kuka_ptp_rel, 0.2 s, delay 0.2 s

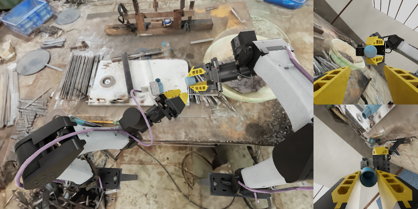R joints 6 97 87 -69 -72 54, 311 -101 284, -3 95 -31, -67 -25 -70, 31. L joints -51 98 34 77 3 -50, 277 -65 253, 58 -79 23, -63 -25 73, 69. Camera 14 -36 700, 44 11 -89, 5 -99 -9

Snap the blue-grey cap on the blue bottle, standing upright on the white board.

R: GRIP(0.0)
L: PTP_REL {A1 -0.08, A2 0.42, A3 -0.08, A4 0.92, A5 -0.31, A6 0.23}
L: GRIP(70.2)
